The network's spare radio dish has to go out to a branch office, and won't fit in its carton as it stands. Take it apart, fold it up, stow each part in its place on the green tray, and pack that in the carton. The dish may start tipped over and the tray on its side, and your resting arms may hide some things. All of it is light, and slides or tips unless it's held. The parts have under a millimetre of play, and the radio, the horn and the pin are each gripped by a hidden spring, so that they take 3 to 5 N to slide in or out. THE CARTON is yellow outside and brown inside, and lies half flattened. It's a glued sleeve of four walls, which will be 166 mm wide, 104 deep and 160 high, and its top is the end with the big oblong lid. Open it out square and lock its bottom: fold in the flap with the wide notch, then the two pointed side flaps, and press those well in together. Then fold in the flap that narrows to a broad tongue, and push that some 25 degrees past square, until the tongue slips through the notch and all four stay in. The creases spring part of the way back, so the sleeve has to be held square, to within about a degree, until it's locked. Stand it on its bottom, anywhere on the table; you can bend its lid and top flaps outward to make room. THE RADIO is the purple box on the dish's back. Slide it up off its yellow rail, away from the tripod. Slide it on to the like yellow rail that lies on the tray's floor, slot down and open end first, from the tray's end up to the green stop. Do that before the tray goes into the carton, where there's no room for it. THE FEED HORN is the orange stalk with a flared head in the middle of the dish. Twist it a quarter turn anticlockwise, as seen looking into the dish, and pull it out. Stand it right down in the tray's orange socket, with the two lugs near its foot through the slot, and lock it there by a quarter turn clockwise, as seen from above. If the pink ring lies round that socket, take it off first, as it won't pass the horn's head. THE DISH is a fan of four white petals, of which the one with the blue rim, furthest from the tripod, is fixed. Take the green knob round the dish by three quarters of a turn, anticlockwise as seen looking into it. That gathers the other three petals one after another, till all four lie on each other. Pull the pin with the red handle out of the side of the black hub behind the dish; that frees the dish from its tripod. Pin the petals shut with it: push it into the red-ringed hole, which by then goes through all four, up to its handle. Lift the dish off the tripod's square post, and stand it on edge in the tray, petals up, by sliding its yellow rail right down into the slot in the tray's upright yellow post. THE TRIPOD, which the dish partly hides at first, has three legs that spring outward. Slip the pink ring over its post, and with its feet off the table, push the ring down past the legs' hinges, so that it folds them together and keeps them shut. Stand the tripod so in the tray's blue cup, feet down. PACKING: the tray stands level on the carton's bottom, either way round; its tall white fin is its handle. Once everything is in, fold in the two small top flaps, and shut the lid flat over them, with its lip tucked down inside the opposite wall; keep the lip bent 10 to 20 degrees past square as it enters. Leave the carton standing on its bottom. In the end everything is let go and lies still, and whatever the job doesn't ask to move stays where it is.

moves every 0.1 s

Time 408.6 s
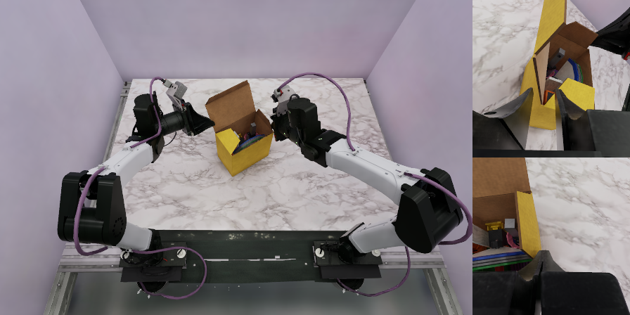C561 R531665373464548580591497542000 L480657373583514553553453429026

R504474473493495498500 L505483499503505496500
R502475469489494497500 L504488499503503498500
R495469464486491495500 L503491500502502498500
R491466459484490494500 L502492500502502499500
R489469452483489492500 L502493500
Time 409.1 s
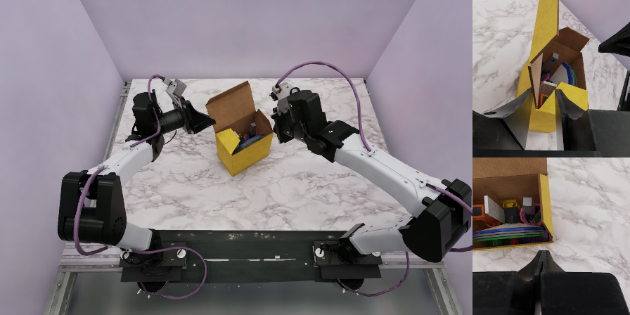C561 R530657363462560571587497549000 L481655373585511552550453428026

R490476446481490491500 L501494500
R496489450484493492500 L501497500
R501497457486496493500
R505501473490498495500
R505496485495500498500
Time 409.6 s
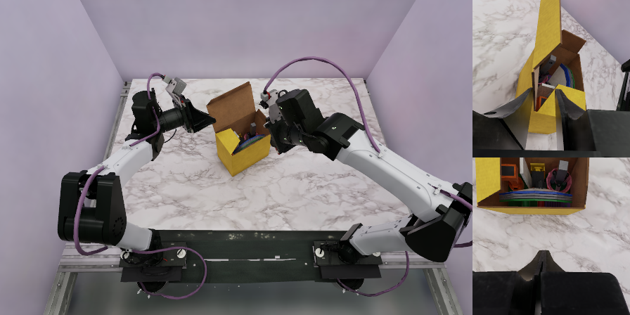C561 R526654349462573557582499557000 L481653373586510551549453426026

R503490495
R501489499
R500488500
R500488500
R500488500
